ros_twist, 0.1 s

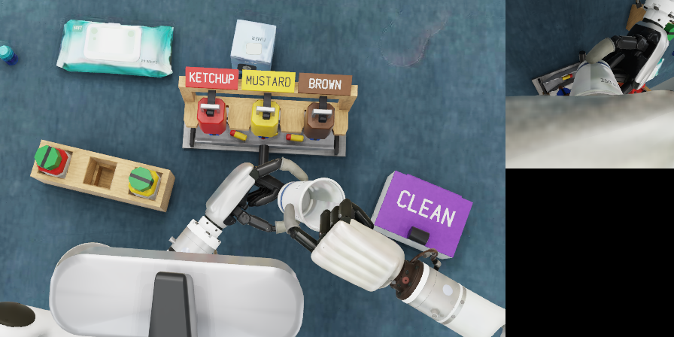R 308 -74 240, 44 40 -81, 6 88 47, 87, tips -23 77 137, -30 156 144, -32 81 87, -42 81 67, -56 83 55. L 333 -39 186, -15 -97 17, 98 -12 17, 56, tips -2 87 129, 12 139 147, 18 80 84, 35 78 77, 50 82 63. Camera 205 21 1124, 18 1 -98, 5 -100 0

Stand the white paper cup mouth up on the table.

right_twist: {linear: {x: 0.024, y: 0.008, z: -0.014}, angular: {x: 0.00, y: 0.00, z: 0.00}}
right_gripper: {position: 0.093}
right_thumb: {thumb_x: 0.000, thumb_y: 0.000, thumb_z: 0.000}
right_index: {index_x: 0.000, index_y: 0.000, index_z: 0.000}
right_middle: {middle_x: 0.000, middle_y: 0.000, middle_z: 0.000}
right_ring: {ring_x: 0.000, ring_y: 0.000, ring_z: 0.000}
right_little: {little_x: 0.000, little_y: 0.000, little_z: 0.000}
left_twist: {linear: {x: 0.000, y: 0.000, z: 0.000}, angular: {x: 0.00, y: 0.00, z: 0.00}}
left_gripper: {position: 0.054}
left_thumb: {thumb_x: 0.000, thumb_y: 0.000, thumb_z: 0.000}
left_index: {index_x: 0.000, index_y: 0.000, index_z: 0.000}
left_middle: {middle_x: 0.000, middle_y: 0.000, middle_z: 0.000}
left_ring: {ring_x: 0.000, ring_y: 0.000, ring_z: 0.000}
left_little: {little_x: 0.000, little_y: 0.000, little_z: 0.000}
